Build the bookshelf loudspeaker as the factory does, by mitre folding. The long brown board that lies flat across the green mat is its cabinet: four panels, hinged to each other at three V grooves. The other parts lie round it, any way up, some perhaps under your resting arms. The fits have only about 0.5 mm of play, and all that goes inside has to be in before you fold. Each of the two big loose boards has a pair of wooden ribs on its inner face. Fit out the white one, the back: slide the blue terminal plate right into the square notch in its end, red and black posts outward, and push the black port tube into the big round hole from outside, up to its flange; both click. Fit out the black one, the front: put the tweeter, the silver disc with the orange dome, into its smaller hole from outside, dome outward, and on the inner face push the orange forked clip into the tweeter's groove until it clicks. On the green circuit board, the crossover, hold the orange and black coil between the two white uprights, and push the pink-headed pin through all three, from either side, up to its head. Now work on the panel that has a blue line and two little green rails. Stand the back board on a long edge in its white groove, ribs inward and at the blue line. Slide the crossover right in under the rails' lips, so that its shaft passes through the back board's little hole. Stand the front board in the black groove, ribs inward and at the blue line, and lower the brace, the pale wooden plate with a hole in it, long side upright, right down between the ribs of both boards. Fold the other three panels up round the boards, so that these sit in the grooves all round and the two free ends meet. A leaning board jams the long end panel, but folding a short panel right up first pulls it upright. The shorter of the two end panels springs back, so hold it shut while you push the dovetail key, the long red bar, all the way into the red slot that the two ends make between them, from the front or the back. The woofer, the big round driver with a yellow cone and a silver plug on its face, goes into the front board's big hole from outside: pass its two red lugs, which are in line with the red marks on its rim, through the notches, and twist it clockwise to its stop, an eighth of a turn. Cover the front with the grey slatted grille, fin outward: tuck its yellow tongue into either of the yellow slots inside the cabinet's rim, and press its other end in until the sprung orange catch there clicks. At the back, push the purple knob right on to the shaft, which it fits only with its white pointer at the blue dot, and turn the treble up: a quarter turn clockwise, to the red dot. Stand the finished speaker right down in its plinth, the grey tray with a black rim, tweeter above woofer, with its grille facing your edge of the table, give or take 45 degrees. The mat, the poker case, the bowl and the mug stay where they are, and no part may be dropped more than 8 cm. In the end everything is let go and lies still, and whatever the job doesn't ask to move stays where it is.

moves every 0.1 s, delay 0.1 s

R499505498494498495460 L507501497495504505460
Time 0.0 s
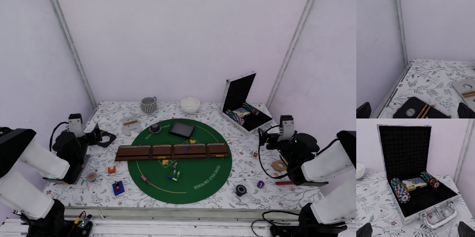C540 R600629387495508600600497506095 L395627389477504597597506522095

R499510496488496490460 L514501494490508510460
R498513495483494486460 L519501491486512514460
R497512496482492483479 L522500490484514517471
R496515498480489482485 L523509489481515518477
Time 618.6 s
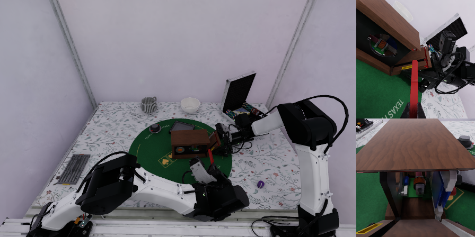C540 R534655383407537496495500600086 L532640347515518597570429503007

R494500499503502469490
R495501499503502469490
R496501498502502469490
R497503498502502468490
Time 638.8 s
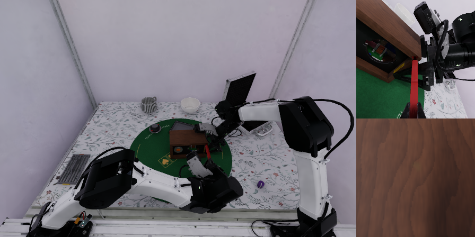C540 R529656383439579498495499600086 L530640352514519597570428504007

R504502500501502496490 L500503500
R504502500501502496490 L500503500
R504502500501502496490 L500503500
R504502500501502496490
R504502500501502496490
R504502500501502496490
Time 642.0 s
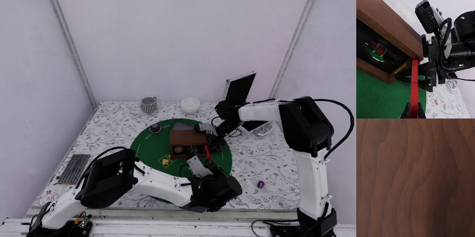C540 R529656383439579498495499600086 L530641353514519597570429504007

R504502500501502496490 L500498500
R504502500501502496490
R504502500501502496490
R504502500501502496490
R504502500501502496490 L501500501
R504502500501502496490 L501500502
R504502500501502496490 L501500502
R504502500501502496490 L501500502
R504502500501502496490 L501500502
R504502500501502496490 L501500502
R504502500501502496490 L501500502
R504502500501502496490 L501500502
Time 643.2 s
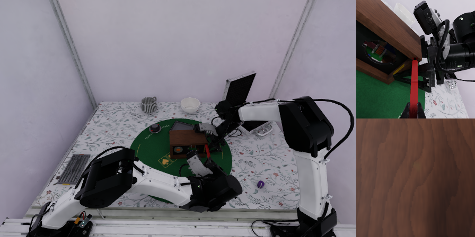C540 R529656383439579498495499600086 L530640353514519597570429504007

R504502500501502496490
R504502500501502496490
R504502500501502496490
R504502500501502496490
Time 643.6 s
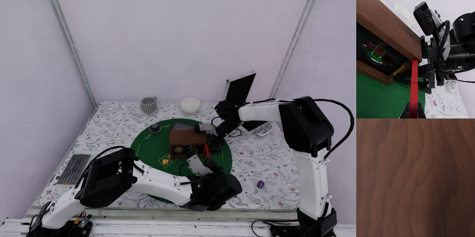C540 R529656383439579498495499600086 L530640354514519597570429504007

R504502500501502496490 L501500501
R504502500501502496490 L501500502
R504502500501502496490 L500501503
R504502500501502496490 L500501504
R504502500501502496490 L500502504
R504502500501502496490 L500502504
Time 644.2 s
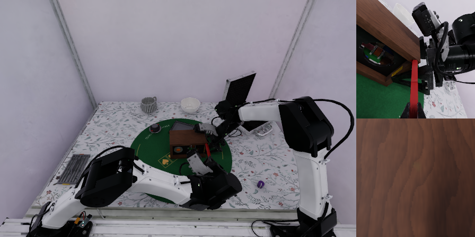C540 R529656383439579498495499600086 L530640354514519597570428504007

R504502500501502496490 L500502503
R504502500501502496490 L500502503
R504502500501502496490 L499502503
R504502500501502496490 L499502503
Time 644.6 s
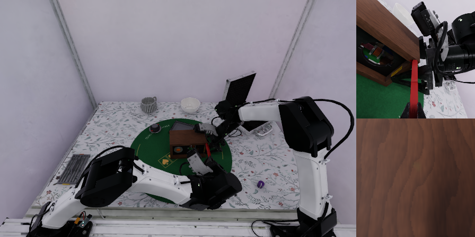C540 R529656383439579498495499600086 L530639354514519597570429504007

R504502500501502496490 L499502503
R504502500501502496490 L499503503
R504502500501502496490 L499502503
R504502500501502496490 L499502503
R504502500501502496490 L499502503
R504502500501502496490 L499502503
R504502500501502496490 L499502502
R504502500501502496490 L499502502
R504502500501502496490 L499502502
R504502500501502496490 L499502502
R504502500501502496490 L499502502
R504502500501502496490 L499502501
R504502500501502496490 L499503501
R504502500501502496490 L499503501
R504502500501502496490 L498503501
R504502500501502496490 L498503501
R504502500501502496490 L498503500
R504502500501502496490 L498503501
R504502500501502496490 L498503501
R504502500501502496490 L498504501
R504502500501502496490 L498503501
R504502500501502496490 L498503501
R504502500501502496490 L498504500
R504502500501502496490 L498503500
R504502500501502496490 L498503499
R504502500501502496490 L498503498
R504502500501502496490 L498503496
R504502500501502496490 L499503494
R504502500501502496490 L499503493
R504502500501502496490 L499503493
R504502500501502496490 L499503493
R504502500501502496490 L499503493
R504502500501502496490 L499503493
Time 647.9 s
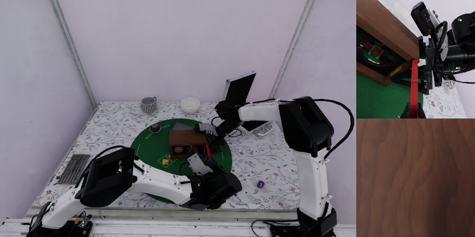C540 R529656383439579498495499600086 L531639354515519597569428504007

R504502500501502496490 L499503493
R504502500501502496490 L499503493
R504502500501502496490 L499502494
R504502500501502496490 L499502494
R504502500501502496490 L499502494500500503494
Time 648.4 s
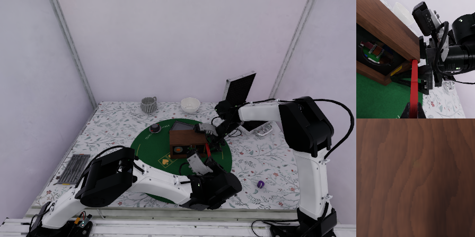C540 R529656383439579498495499600086 L530640354515519597569428504007

R504502500501502496490 L500501494
R504502500501502496490 L501499495
R504502500501502496490 L502498495
R504502500501502496490 L502497496
